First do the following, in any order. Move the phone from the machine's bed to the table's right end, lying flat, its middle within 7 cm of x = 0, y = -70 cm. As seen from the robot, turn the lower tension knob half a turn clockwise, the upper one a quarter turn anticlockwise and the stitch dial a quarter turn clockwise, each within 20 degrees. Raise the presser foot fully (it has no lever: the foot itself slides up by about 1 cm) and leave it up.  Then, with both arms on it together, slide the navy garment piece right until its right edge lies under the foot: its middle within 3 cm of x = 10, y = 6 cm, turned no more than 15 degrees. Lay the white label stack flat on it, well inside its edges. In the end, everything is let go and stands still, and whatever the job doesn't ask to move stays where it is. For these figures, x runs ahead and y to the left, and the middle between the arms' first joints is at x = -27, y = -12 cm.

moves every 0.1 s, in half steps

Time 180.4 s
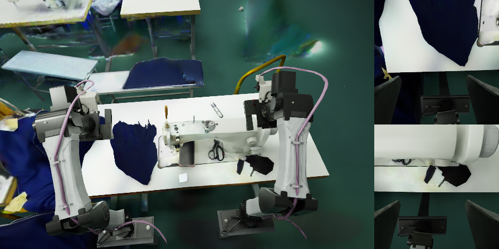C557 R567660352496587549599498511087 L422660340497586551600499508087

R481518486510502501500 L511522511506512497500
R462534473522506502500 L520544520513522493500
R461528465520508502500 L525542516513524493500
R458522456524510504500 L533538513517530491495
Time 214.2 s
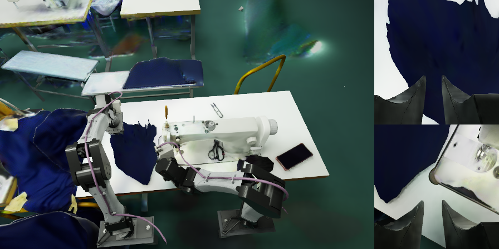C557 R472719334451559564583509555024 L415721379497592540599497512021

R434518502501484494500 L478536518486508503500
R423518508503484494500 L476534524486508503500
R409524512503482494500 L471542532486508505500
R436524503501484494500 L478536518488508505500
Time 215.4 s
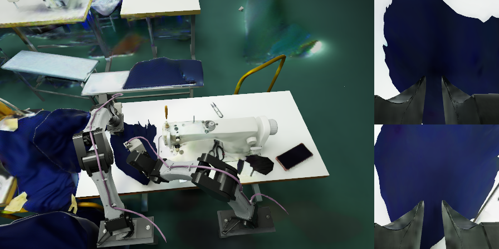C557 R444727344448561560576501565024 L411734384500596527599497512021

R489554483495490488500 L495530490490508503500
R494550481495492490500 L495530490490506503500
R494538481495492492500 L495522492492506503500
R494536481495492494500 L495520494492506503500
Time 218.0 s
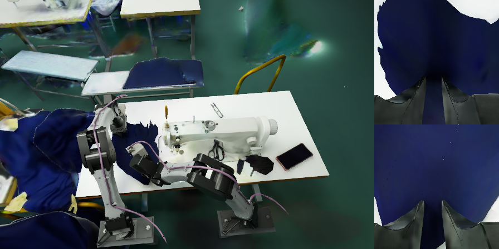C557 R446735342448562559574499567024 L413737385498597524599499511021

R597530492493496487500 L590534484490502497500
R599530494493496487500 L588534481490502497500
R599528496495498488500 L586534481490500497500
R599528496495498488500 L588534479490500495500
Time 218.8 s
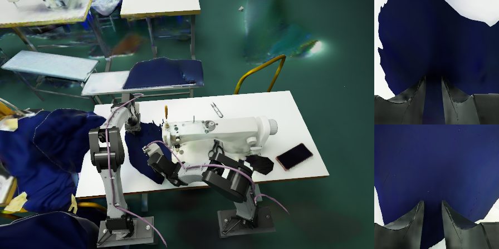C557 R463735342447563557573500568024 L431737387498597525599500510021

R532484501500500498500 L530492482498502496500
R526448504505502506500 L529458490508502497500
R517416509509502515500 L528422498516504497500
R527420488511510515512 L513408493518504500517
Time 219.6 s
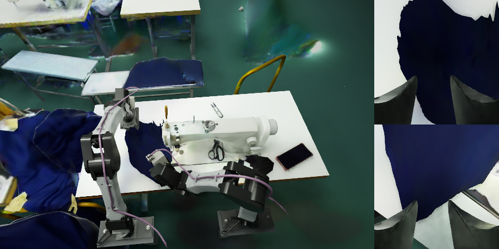C557 R471730330451563560576497565044 L428722387498593537599497512049

R564470483509546513507 L458434474512506503510
R560468503509550517508 L462428473512508503517
R565472514509552517508 L462424471512508503517
R557476515507546517505 L470434471510508503510
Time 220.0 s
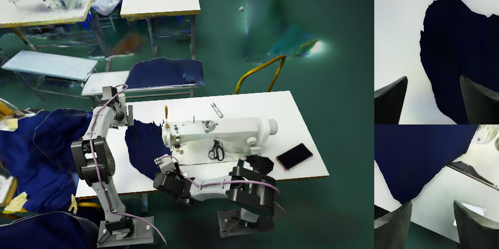C557 R480730326463563569587497550055 L420714384497591541599497512070

R551476516509544517508 L468430475512508505517
R547474518509542517507 L472434476512508505517
R547476518507538517500 L474436478512508503510
R541474518509534517500 L477438482512508503500
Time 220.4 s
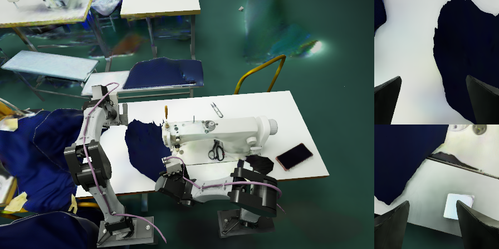C557 R485731327473562574594499535063 L414708382497590544599498512087

R536478521509528515500 L489450485510508503500
R536482523509522513500 L501458492510508503500
R536484523507518511500 L504462494508508503500
R534482525509518511500 L504464494508506503500
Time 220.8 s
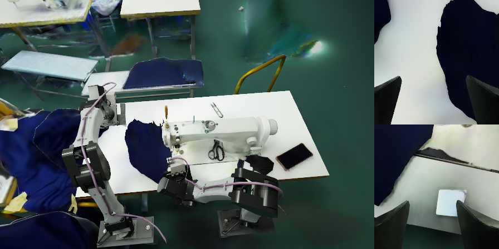C557 R489732327477562575595500530063 L413707382497589545599497511087

R528478526509516513500 L504464494508506505500
R530480531509518513500 L504464494508506505500
R532480531509518511500 L504468494506504503500
R528480528509516511500 L504482494
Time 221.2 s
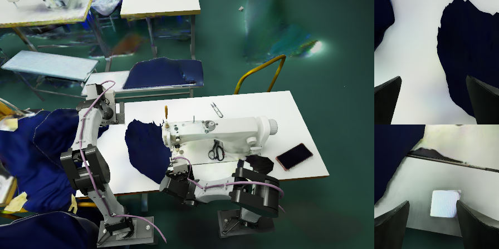C557 R491733328478562576596501527063 L413702381497588548600498509087

R522476526509514511500 L504496498
R518474524509512511500 L502504500
R516472521509512511500
R516474521509512509500
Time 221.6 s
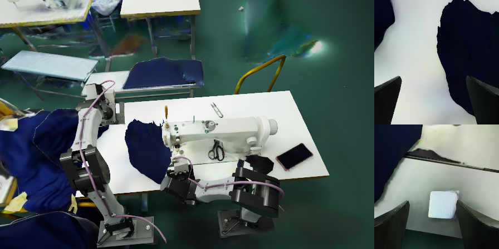C557 R492733328479561576597502526063 L413702381497588548600498509087

R516474521509512509500
R513478517507510507500
R509486511506506504500
R506494504
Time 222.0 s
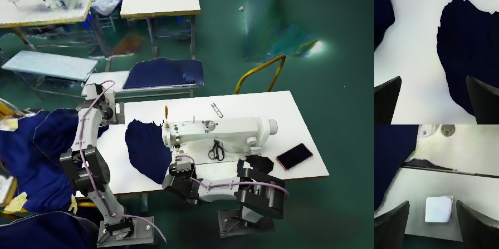C557 R493730331480558579598505522063 L413702381497588548600498509087

R504500502
hold
hold
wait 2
R498514496496496496500
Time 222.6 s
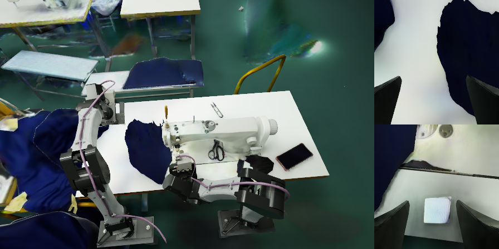C557 R493730331480557580598505521063 L413702381497588548600498509087

R499526494495494492500
R501528494495494490500
R505536492493494487500
R505536492493494485500
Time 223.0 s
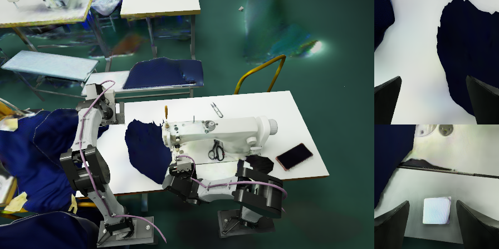C557 R493732331481558579598503521063 L413702381497588548600498509087

R505536490493494485500
R505532490493494489500
R503528492495496490500
R505530492493496489500
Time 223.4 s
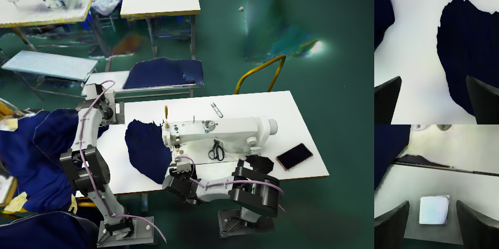C557 R494734331482559579598500522063 L413702381497588548600498509087

R507534491493496487500
R505528492495496490500
R503524492495496492500
R501520492495496494500
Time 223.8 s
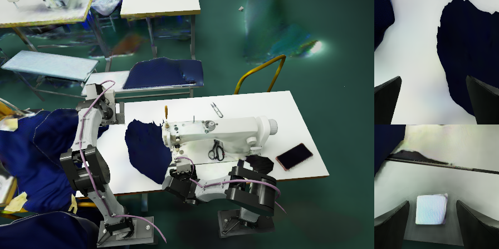C557 R495736330484560578598498522063 L413702381497588548600498509087

R501518494495496494500
R501516492495496494500
R501516492495496494500
R499514494497496494500
R499514494496496496500
R501514494497496494500
R501514494497496494474
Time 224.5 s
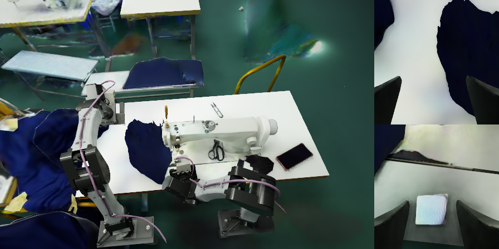C557 R495736330484560578598498522057 L413702381497588548600498509087

R501514494497496494474
R503514494497496494485
R504514494497496494493
R505514492497496494493
R505514492497496494493
R504514494497496494490
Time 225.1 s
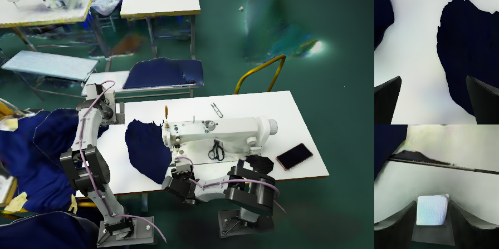C557 R494737331484560578598498522044 L413702381497588548600498509087

R504514494497496494490
R505514492497496494490
R505514492497496494490
R498492496498496502490
R490470497501496510490
R481448488501496512490
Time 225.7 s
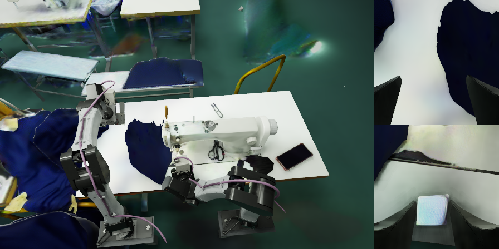C557 R495736330483561577597498523044 L413702381497588548600498509087

R473426482503498514490
R469430489505500516490
R458440496506500521490
R470456501507502517490
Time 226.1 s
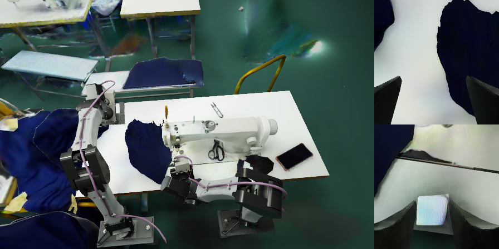C557 R494732328482562577597498524044 L413702381497588548600498509087

R478464502505502514490
R478464502505502514490
R478464502505502512490
R482466502505502512490
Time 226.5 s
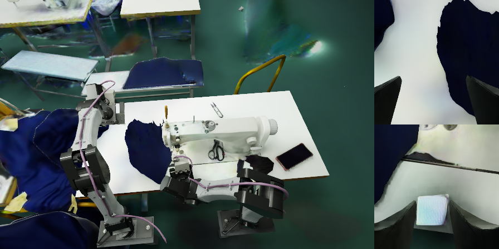C557 R493730328481561577597501524044 L413702381497588548600498509087

R488476503505502508490
R498490502
hold
hold
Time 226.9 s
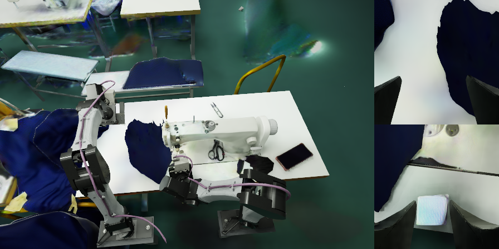C557 R491727329480559578597503523044 L413702381497588548600498509087

hold
hold
R480496498500484498490
R462492499500468496490
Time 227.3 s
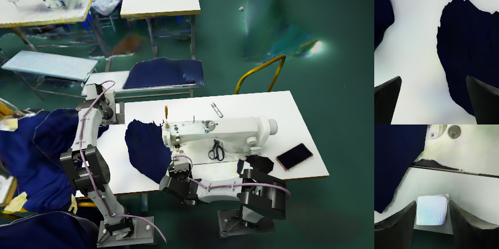C557 R489726329477557579597505525044 L413702381497588548600498509087

R452494496499454490490
R450498494497444484490
R435500505497442484490
R424502518497440484490
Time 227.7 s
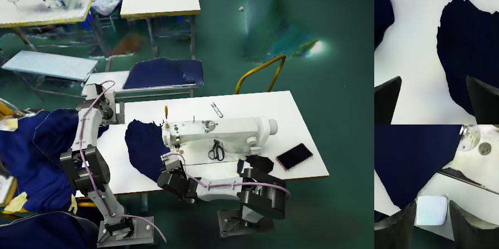C557 R479723329460556572588504547044 L413702381497588548600498509087

R444512515497454486490
R450526522497464486490
R445528533497472488490
R432526548497474492504
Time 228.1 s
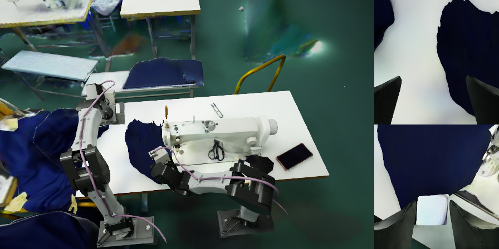C557 R469723334451558566580500560044 L413702381497588548600498509087

R453522534497480494490
R457524536496484496493
R450526546496488496493
R441528561498490498493
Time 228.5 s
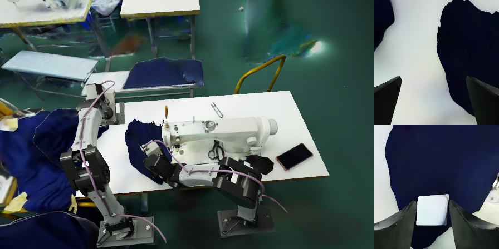C557 R462724340448558563577500563044 L413702381497588548600498509087

R460528543496492498490
R460528543496492496490
R452526550496492498490
R443530561496494498490
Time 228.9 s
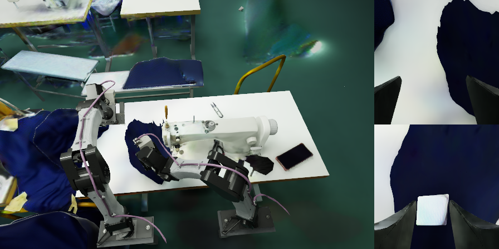C557 R451724350446555564577501564044 L413702381497588548600498509087

R468536543497494494490
R481552531495494492490
R486562525493494489490
R492570519491494487490
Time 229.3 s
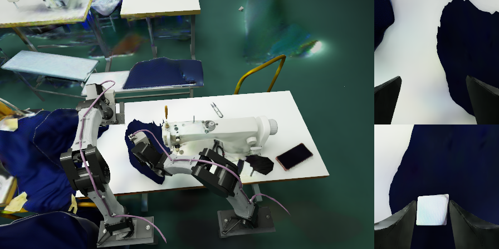C557 R446726354446555564577501564044 L413702381497588548600498509087

R505576510489494485490
R512560505491494487490
R510544505493494491490
R507532507495496494521
